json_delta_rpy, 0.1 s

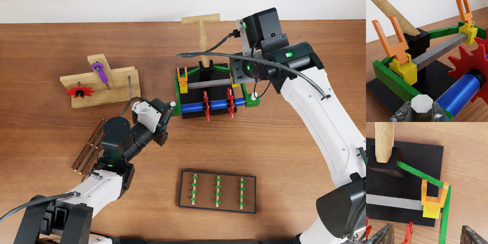R 435 -94 227, 51 15 -85, 23 -97 -3, 46. L 357 87 156, 74 -64 -20, -65 -76 0, 13. Camera 25 41 881, 37 2 -93, 0 -100 -2

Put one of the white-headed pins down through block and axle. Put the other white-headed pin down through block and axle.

{"right": {"position": {"x": 2.5, "y": 0.9, "z": -2.1}, "rotation": {"roll": -0.2, "pitch": 0.6, "yaw": -0.5}, "grip": 0.50}, "left": {"grip": 0.00}}
